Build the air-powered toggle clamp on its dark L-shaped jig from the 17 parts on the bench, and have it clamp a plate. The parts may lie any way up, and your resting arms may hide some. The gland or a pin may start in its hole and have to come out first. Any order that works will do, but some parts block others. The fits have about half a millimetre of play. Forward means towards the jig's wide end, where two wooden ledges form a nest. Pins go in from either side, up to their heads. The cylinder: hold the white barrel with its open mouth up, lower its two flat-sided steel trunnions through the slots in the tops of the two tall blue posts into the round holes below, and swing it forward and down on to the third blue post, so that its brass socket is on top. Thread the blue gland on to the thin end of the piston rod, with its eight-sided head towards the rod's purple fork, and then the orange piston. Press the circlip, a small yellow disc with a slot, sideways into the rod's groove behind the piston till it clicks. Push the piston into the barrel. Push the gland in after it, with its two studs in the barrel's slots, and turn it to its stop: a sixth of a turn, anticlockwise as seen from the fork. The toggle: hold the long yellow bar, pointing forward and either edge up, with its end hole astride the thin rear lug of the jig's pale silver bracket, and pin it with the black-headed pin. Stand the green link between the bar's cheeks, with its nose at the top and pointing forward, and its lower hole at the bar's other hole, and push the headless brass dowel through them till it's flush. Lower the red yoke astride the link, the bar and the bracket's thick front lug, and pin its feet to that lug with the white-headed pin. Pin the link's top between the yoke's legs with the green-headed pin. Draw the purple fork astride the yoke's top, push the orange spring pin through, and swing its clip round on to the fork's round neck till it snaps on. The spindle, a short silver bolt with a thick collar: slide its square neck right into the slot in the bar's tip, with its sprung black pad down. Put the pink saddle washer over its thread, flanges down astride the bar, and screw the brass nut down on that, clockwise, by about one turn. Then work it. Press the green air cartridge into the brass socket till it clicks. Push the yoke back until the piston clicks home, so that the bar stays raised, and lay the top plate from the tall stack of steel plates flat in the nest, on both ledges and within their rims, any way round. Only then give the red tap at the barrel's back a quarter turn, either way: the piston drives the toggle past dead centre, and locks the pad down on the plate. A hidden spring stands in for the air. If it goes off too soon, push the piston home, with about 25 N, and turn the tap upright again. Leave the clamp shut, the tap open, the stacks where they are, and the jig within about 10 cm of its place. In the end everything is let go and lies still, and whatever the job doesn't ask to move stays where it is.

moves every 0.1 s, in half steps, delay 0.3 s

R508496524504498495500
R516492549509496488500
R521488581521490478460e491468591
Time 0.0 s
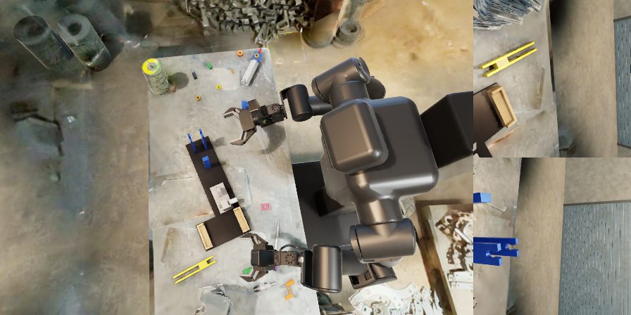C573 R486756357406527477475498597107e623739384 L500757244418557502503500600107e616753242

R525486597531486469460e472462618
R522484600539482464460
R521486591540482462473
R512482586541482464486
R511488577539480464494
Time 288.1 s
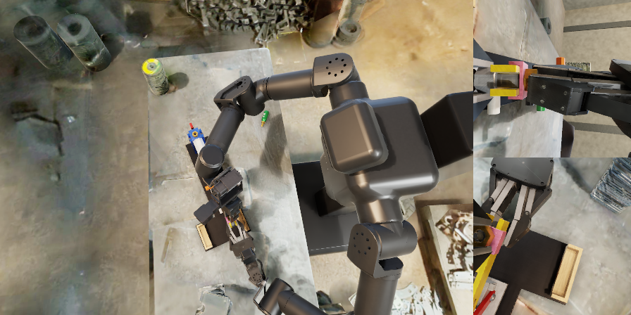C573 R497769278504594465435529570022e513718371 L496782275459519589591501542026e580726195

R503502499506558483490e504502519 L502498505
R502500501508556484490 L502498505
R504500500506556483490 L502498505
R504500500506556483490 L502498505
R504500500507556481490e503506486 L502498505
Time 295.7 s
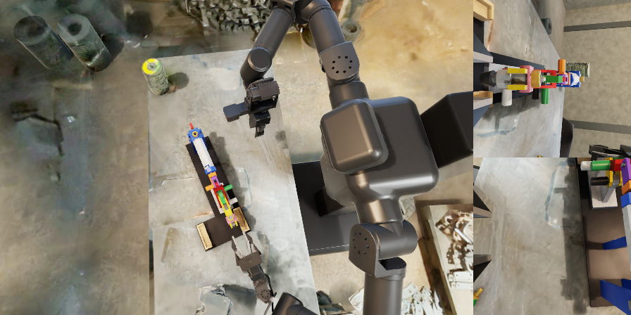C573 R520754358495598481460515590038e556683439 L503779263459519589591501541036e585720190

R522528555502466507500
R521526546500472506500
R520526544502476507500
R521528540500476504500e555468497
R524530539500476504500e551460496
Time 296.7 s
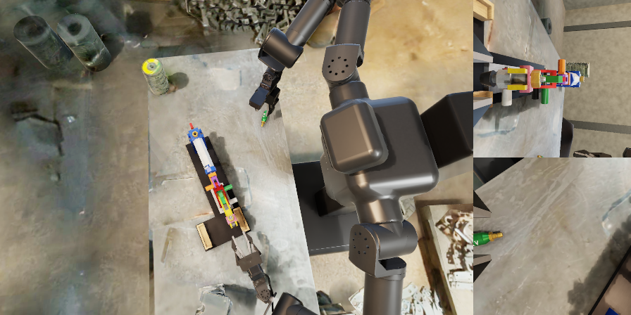C573 R529770386491597477413503548038e585670441 L503779263459519589591501541036e585720190

R534562558501488498500
R517550530501494498500
R508542507e466516506
R500522496e474510505
R500508500
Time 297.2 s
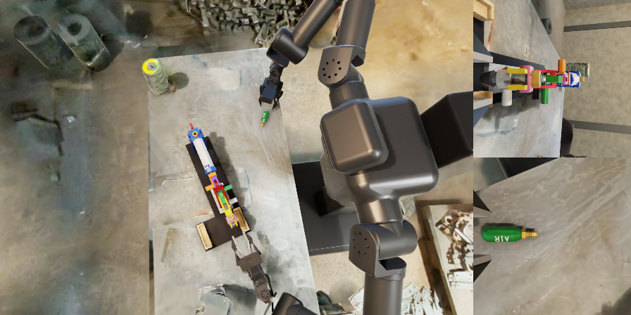C573 R535784400491596475405500532038e589665440 L503779263459519589591501541036e585720190

R497502503
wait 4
R496526494
R494550487499500502500
R502560484
R503558486
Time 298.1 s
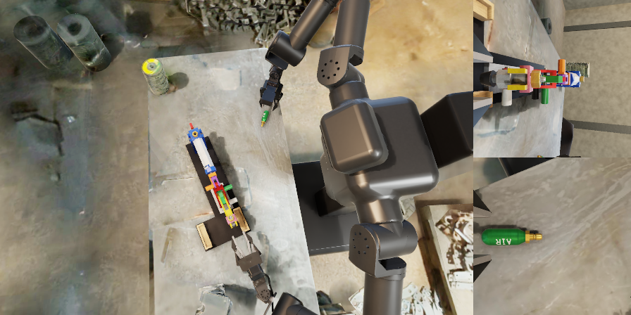C573 R536789401493597476405501532038e584667441 L503779263459519589591501541036e585720190

R502546490
R502534494
R503518497
R503506499
R502502501500502500462
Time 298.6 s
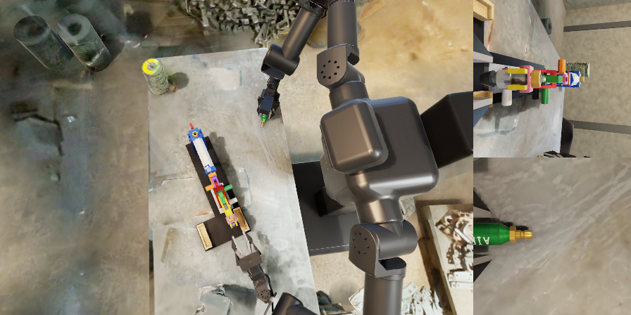C573 R534802397491596475405500532038e575677442 L503779263459519589591501541036e585720190

R502502501500502500462
R504502501500500500475
R504500501500500500477
R504500501500500500477
R504502501500500500477
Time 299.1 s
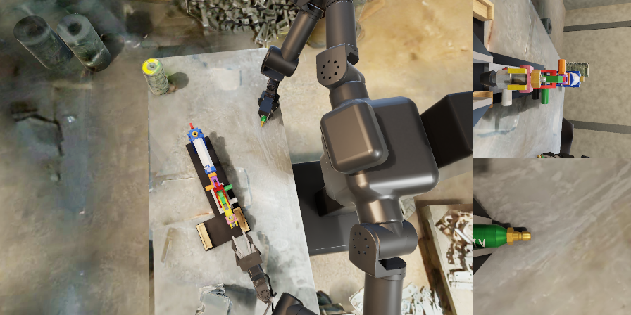C573 R534804397491596475405500532024e574678442 L503779263459519589591501541036e585720190

hold
hold
R503500503
R503500503
R503502503
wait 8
R503478503
R503454503
R478436491507494505490
R455430479512490509490
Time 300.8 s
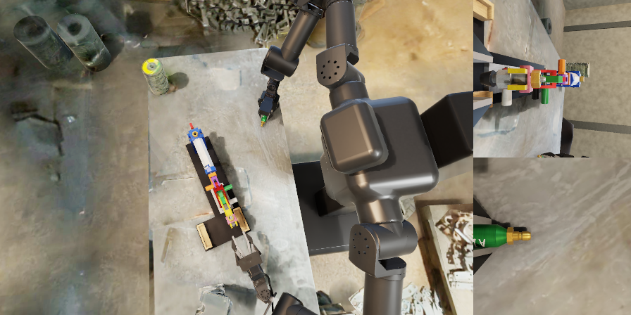C573 R535803396491596474405500532024e574678442 L503779263459519589591501541036e585720190

R429420462520478516490
R418414458530470522490
R417416449532464527490
R425426450534462528490
R445446460528470521490
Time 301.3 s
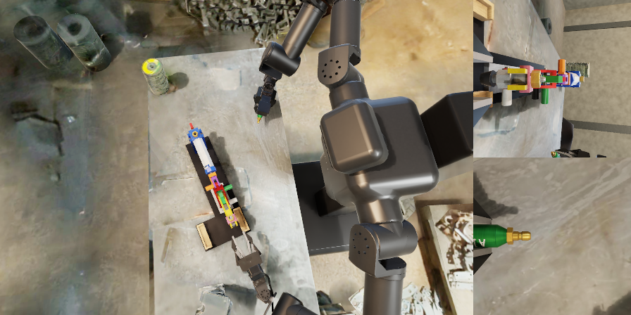C573 R526787394488598487403491521024e576674442 L503779263459519589591501541036e585720190

R463462462520476514490
R476476478517482511490
R487486482514484508490
R490490488513486505490
R489490489512488507490
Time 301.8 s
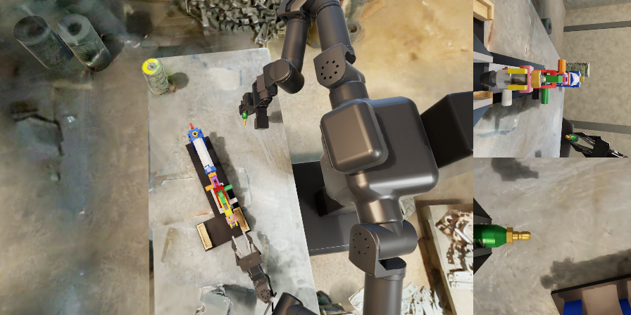C573 R509771385468594508406469489024e563685440 L503779263459519589591501541036e585720190

R481484488517484511490
R478484485522482510490
R467478479529476515490
R453470476533468521490
R448468474536466522490e485528488
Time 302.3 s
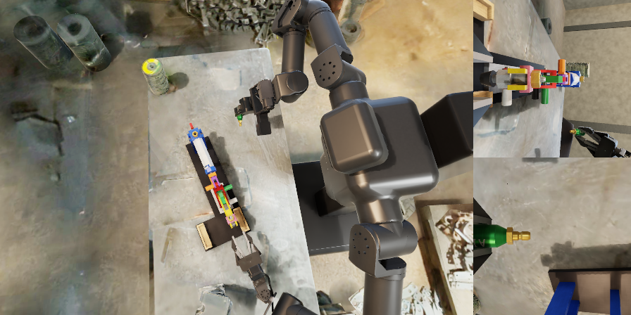C573 R503766382457589516412463470024e558694438 L503779263459519589591501541036e585720190

R445462475538466525490e487524489
R446464473536466524490
R444462472538466525490
R439458470537464527490
R437460470537464527490
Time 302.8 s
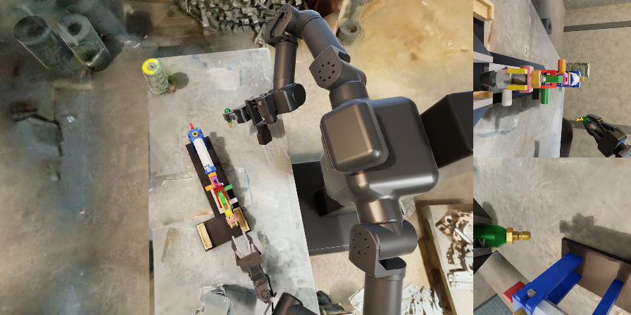C573 R491757375435571526434464434024e553701435 L503779263459519589591501541036e585720190

R433460468537466527490
R430462465538466525490
R425460461536468524490
R419456459533470525490
R432472466521478519490
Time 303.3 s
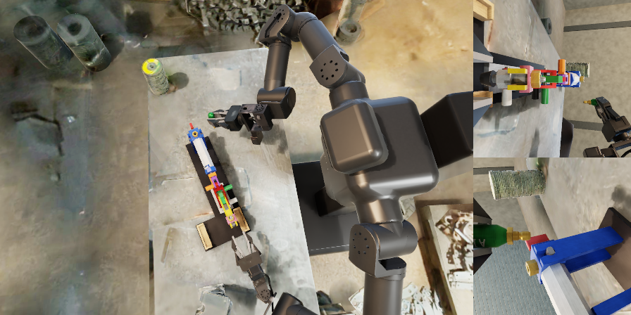C573 R475748366413544521468481407024e548702433 L503779263459519589591501541036e585720190

R447490476513488511490
R473512486507494505490e492522488
R489524494e501524492
R499522502
R500506500
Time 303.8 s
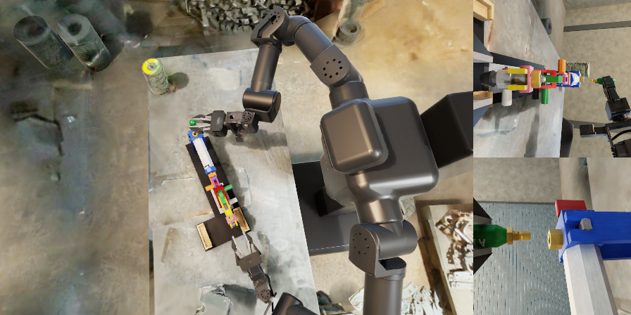C573 R460742358405528510489499401024e542702430 L503779263459519589591501541036e585720190

R500496500
R500496500
R498496499
R498496499
R498496499
R498496499
R498496499
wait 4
R503506499501500503490
R503512497500500504490
R507526498
R506530500
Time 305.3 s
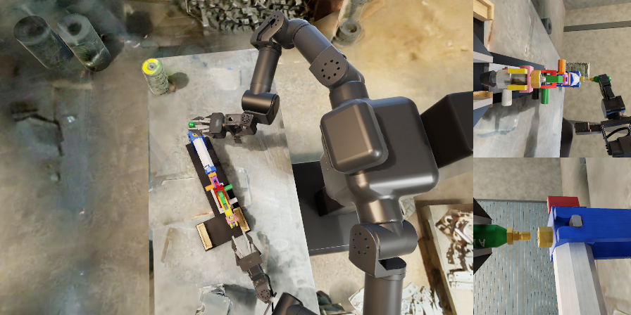C573 R459745358404526509490499400024e543706429 L503779263459519589591501541036e585720190

R504522501
R502514501
R504512501
R504512500
R504512500
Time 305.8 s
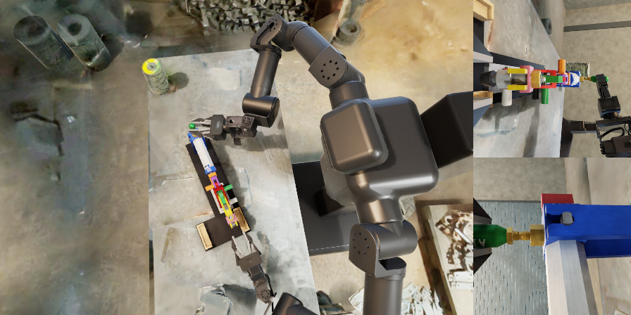C573 R459748357403524509490498401024e543708428 L503779263459519589591501541036e585720190

R504512500
R504512500
R504512500
R504512500
R504512500
R504512500
R504512500
R504512500
R504504500
R504494500502500501490
R504494501
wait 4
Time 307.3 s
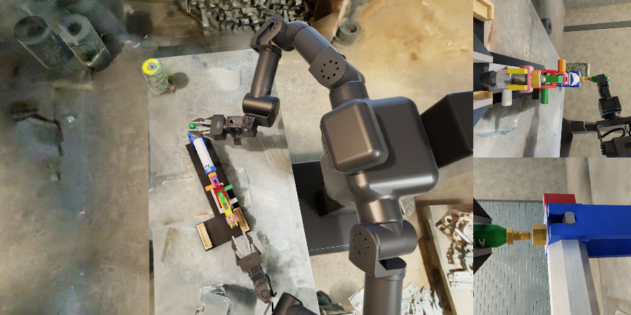C573 R459747357403524509490499400024e543707428 L503779263459519589591501541036e585720190

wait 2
R502504501
R502506501
R500506500501500498490
R500508500
R498506499
R496504500
R498502499
R501502503
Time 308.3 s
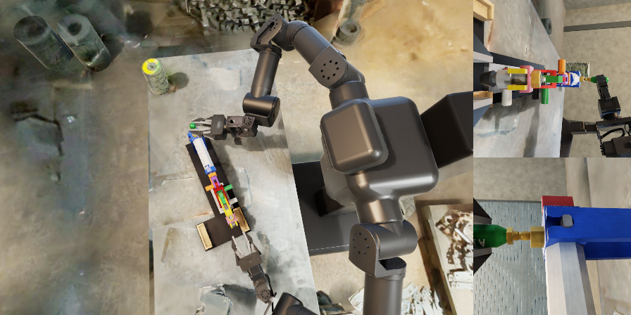C573 R459748358403524510490500401024e543707428 L503779263459519589591501541036e585720190

R504502501
R504502501
R505502498
R505502498
R501502496
R500502496
R498504495
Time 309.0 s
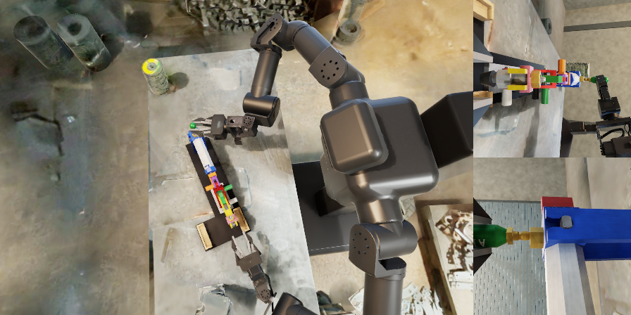C573 R460748358403524510490500401024e543707428 L503779263459519589591501541036e585720190

R494502498
R496502500
R497500501
R499502502
R502502501
